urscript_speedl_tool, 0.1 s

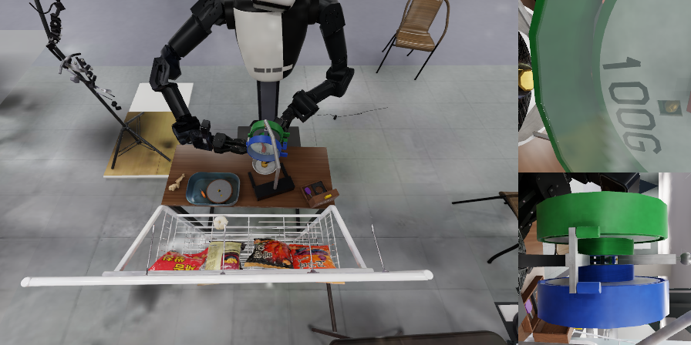R -48 779 527, 99 5 -16, -16 -1 -99, 11. L 27 879 518, -46 50 -73, -85 0 53, 18. Camera 953, 0 89 46, 100 0 0

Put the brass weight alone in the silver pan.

speedl(in_tool([0.000, 0.000, 0.000, 0.00, 0.00, 0.00]), a=5) # right
rq_move(255) # right
speedl(in_tool([-0.024, 0.000, 0.017, 0.00, 0.00, 0.00]), a=5) # left
rq_move(255) # left
